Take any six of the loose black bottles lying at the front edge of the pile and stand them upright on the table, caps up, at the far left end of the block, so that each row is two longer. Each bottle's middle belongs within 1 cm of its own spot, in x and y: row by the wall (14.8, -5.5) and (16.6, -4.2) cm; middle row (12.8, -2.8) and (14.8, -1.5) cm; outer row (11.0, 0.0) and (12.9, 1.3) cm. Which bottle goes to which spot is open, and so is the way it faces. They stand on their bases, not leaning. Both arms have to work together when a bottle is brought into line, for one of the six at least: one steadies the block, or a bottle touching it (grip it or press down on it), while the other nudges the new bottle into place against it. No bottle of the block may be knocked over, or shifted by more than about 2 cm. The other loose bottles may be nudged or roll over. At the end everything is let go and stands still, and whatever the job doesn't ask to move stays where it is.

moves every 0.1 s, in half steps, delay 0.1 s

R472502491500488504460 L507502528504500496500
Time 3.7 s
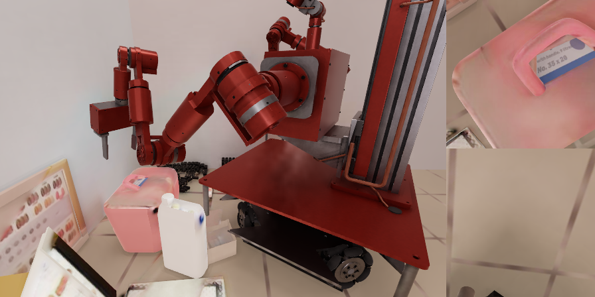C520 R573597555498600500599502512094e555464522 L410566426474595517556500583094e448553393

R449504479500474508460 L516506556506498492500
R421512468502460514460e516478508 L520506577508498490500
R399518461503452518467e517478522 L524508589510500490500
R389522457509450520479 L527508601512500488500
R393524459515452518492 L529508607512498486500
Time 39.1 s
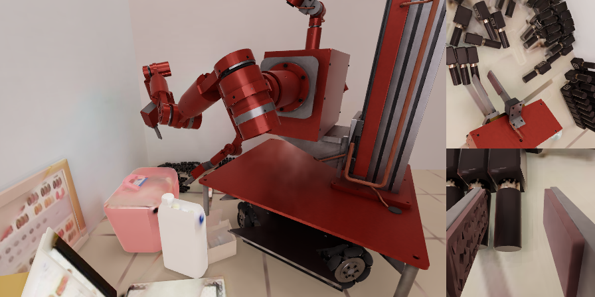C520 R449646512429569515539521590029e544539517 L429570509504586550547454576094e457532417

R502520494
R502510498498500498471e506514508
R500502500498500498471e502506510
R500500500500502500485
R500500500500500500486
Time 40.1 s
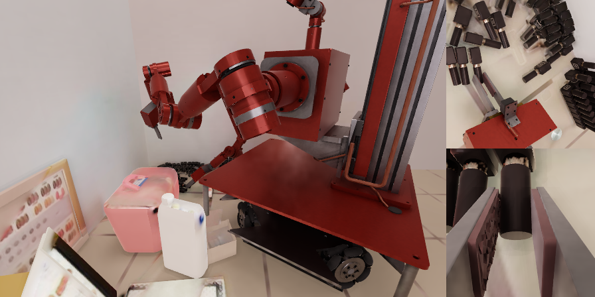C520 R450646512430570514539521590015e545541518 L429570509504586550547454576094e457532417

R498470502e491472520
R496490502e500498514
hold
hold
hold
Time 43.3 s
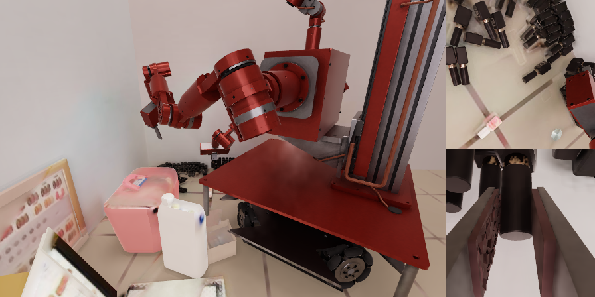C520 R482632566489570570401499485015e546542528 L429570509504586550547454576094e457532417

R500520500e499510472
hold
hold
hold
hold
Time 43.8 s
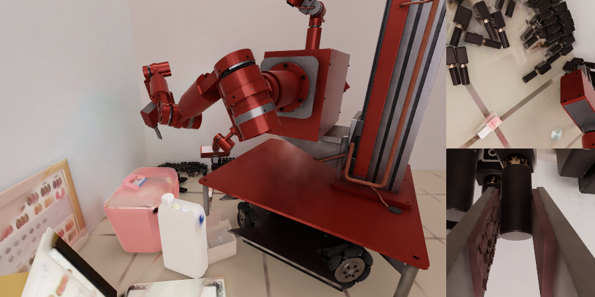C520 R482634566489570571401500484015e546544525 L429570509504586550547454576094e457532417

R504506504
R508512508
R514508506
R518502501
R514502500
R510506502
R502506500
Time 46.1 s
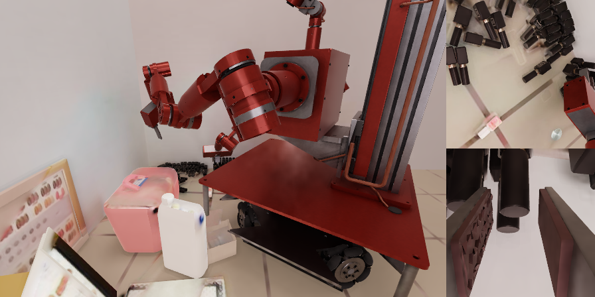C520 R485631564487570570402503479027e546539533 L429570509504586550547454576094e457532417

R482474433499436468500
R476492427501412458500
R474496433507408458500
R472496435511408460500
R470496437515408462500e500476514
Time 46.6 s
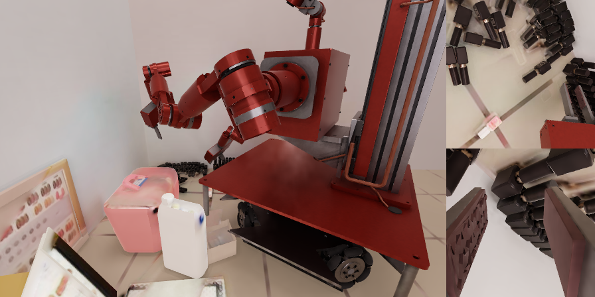C520 R479627544465577553452534419029e545528540 L429570509504586550547454576094e457532417

R470498439519408465500e500478510
R468498445525408469500
R463498451531408471500
R463500459537410475500
R465502461541410479500
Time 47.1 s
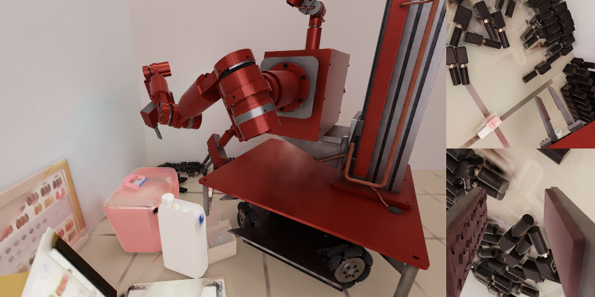C520 R470627530449579535541558429029e544522540 L429570509504586550547454576094e457532417

R465504467544410483500
R465506469546410487500e498498492
R465508471550410491500e498504494
R463510471552412493500
R463512471554416496500
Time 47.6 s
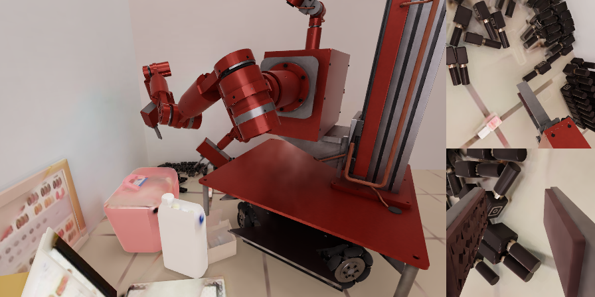C520 R460629522434573519575564516029e543522536 L429570509504586550547454576094e457532417

R463514467556414500500
R457528459556416504500
R449536455556420508500
R467544461532454505500
R487550470508490500500
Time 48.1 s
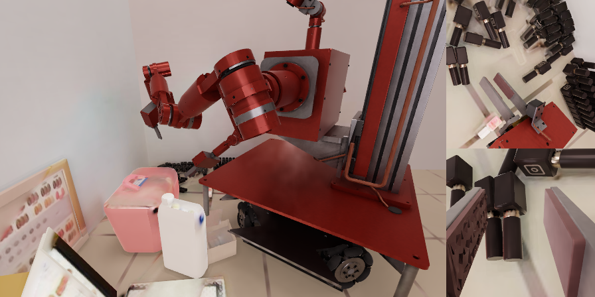C520 R448636513424564502537541583029e543530530 L429570509504586550547454576094e457532417

R494528484
R500508494e506514504
Re504506508
hold
hold
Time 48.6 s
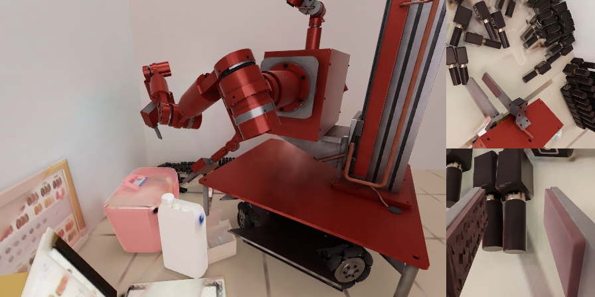C520 R447640510424565502537541583029e545537528 L429570509504586550547454576094e457532417

hold
hold
hold
R500514494
R498526490500502502500
R496534486
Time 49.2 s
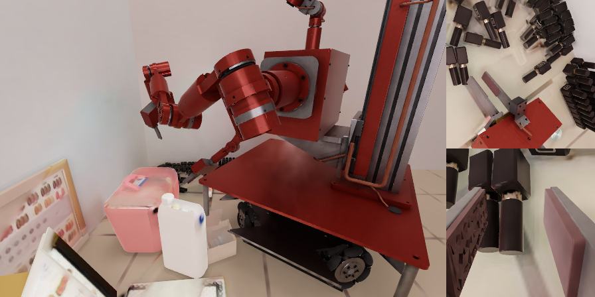C520 R447642509424564503538541583029e546540526 L429570509504586550547454576094e457532417

R497538482
R498528486
R498516494
R502508500508492500493
R504502508514484504493
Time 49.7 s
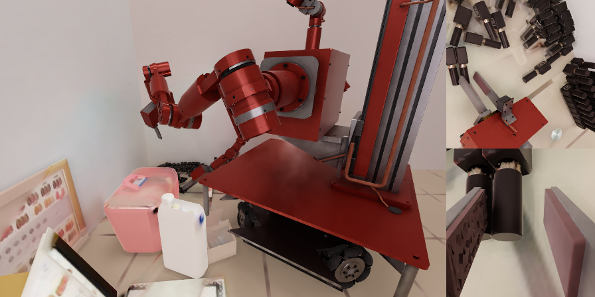C520 R446648507423564503537540584028e548548522 L429570509504586550547454576094e457532417

R504502510516482506500
R502502512518482505500
R500502504510490502500
R498504498e508514502
R498504498500500500477e506512502
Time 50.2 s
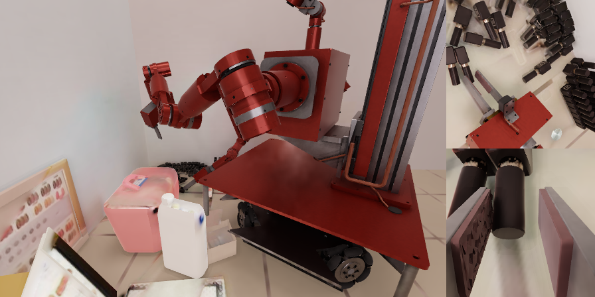C520 R447649508421561500524531592023e549550523 L429570509504586550547454576094e457532417

R498502500498502500477
R500500500500500500485
R502500500500500500486
R500500500500500500486
R500492500
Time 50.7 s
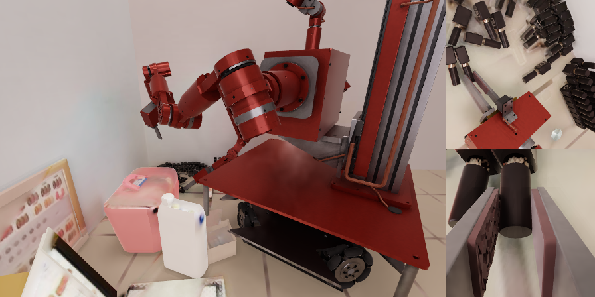C520 R446649508421561500524531592015e550550524 L429570509504586550547454576094e457532417

R500482500
R500466500
R498452502
R498472502
R498490504
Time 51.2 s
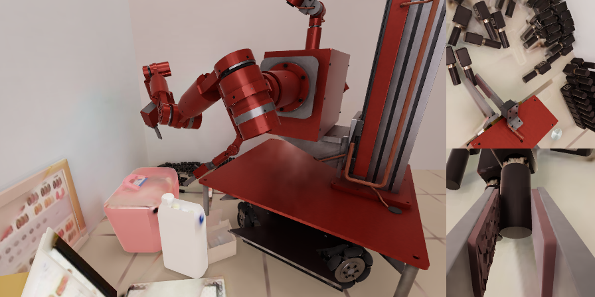C520 R446641508421561500524531592015e547543527 L429570509504586550547454576094e457532417

hold
hold
hold
hold
R510474500502498502490 L504500496506508502460
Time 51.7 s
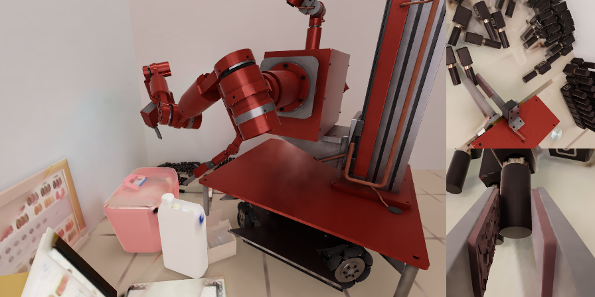C520 R446642508421561500524531592015e546540528 L429570509504586550547454576094e457533416

R518446501506496504490 L508500492512518504460
R522408505524478511490 L514502486518526509472
R526382507540460517490 L519504483524534511490e472562439
R524374511557444528490 L521508479528536509500e468560431
R522378509571434536490 L519506477528534509500
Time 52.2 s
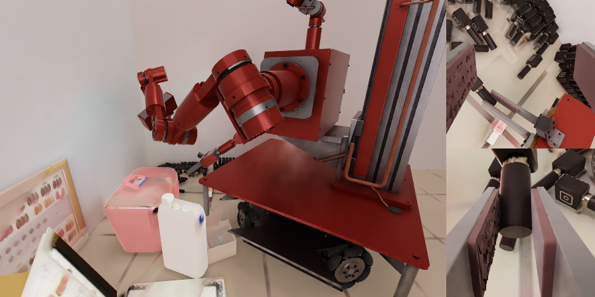C520 R453621508416553494500511599015e543520533 L433570506511578562566447554052e454544408

R524382507571436538490e505420520 L525506481530534509500
R524380507567444538490e511424522 L521504481530534511500
R528384507563452538490 L521504481530534511500
R526384507561454542490 L521504479532532509500
R522408503547464535490 L521504479532530507500
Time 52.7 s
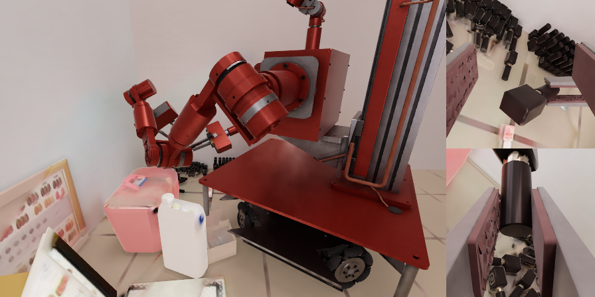C520 R460586509409529471459437565015e544499537 L439570501529557577584446509051e452558394

R516426502535474529490e513466518 L523504479534532509500
R508462502520488515490e513482526 L523502479536530509500
R502492504 L523500479534528507500
L523502479534528505500
L523502479536528505500
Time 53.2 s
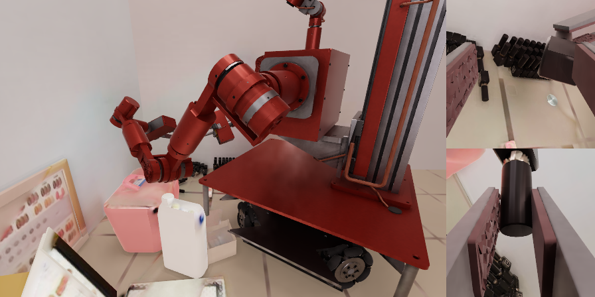C520 R462577510409523465462422549015e546493540 L445570495548534581585459467050e453564387

Re507504522 L519500483530520503500
Re509504528 L514498486524514501500
L506500494512508502500
hold
hold
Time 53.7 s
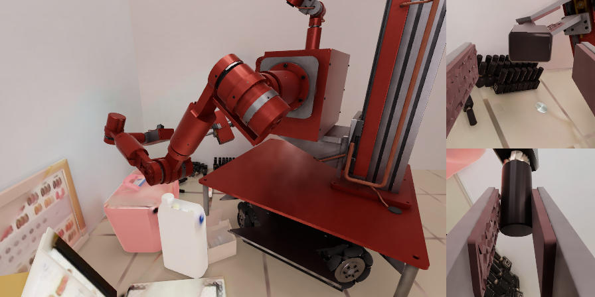C520 R462577510409523465461422549015e547493542 L448571492557522580581468451050e454564386

hold
hold
hold
hold
hold
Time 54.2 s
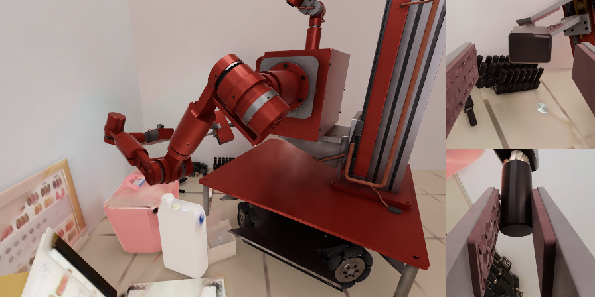C520 R462577510409523465461422549015e547493543 L448571492557522580581468451050e454565387

hold
L510504508
L519506519502500500500
L525508527
L529510533
L521508527
L513504518
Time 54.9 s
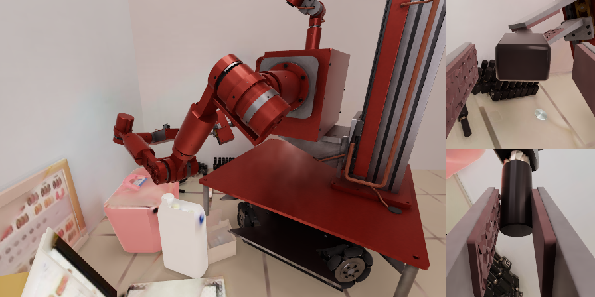C520 R462577510409523465461422549015e547493543 L454572499557521579581468450050e457566389

L506500508502500500460
L502500502502500500460
L500500500500500500466
L500500500500500500471
L500500500500500500471
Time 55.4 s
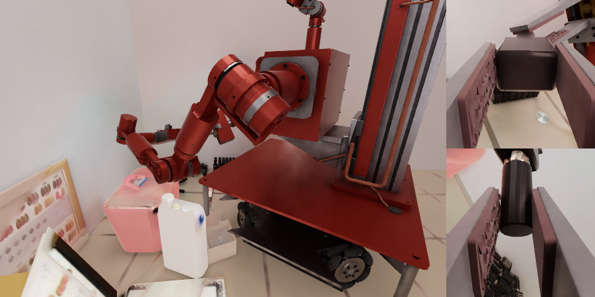C520 R462577510409523465461422549015e547493543 L455573500557520580581469450030e458566390

L500500500500500500471
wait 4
R500500500500500500516
R500500500500500500516
R500500500500500500508
hold
hold
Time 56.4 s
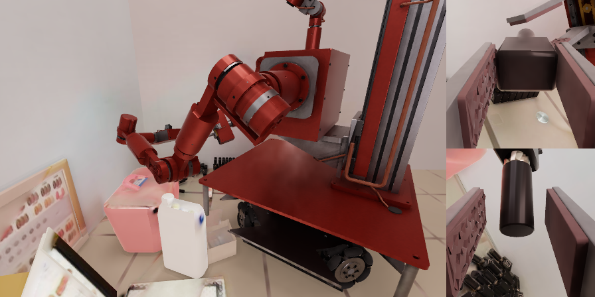C520 R462577510409523465461422549031e547495543 L455573500557520580581469450030e457565390

hold
R506502508 L488496484
R513502518 L479494469
R489538518480514487500 L473488475488496500490
R462574513461526477500 L472482485474492497490
R446596504443538470500 L474484499466488497490
R440606500433546466500 L478492511460484497490
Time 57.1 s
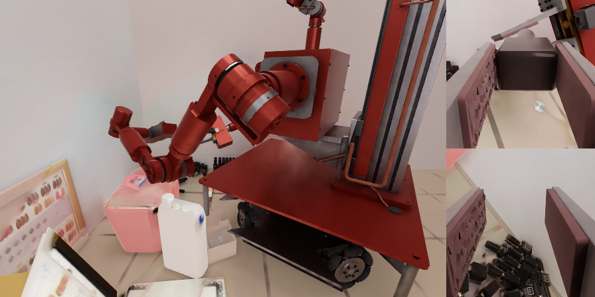C520 R456590514408528475463445574031e547504544 L448570495553532578582458462030e453562389

R450614489427550466500 L480494515458480497490
R462620483427552466500 L478496515458478497490
R477612481425554464500 L478498513460478497490
R489610480421558462500 L480496515462478497490
R491614476429554466500 L482498515462476497490
